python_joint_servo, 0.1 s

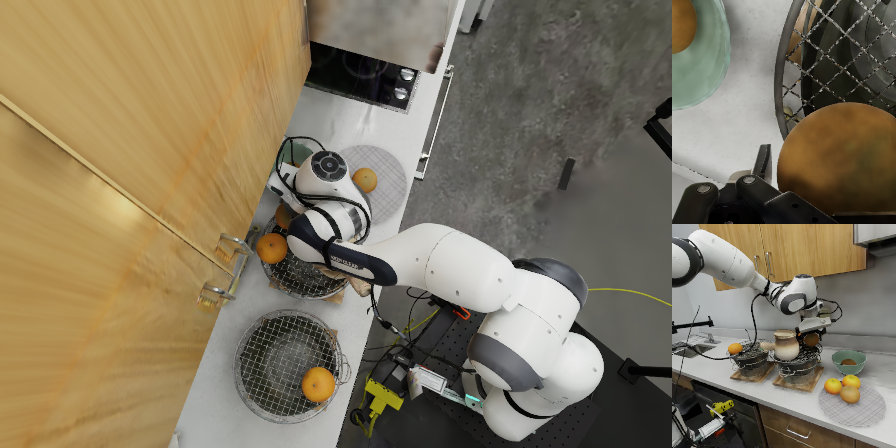R joints -7 14 9 -112 17 139 -68, 662 47 371, 22 22 -95, -84 54 -7, 88. Camera 353 220 1510, 18 -20 -96, -76 -65 0
arm.servo_j([-0.128, 0.249, 0.150, -1.956, 0.292, 2.429, -1.191])
arm.gripper.move(0.088)

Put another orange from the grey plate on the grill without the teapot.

arm.servo_j([-0.127, 0.252, 0.148, -1.943, 0.288, 2.420, -1.189])
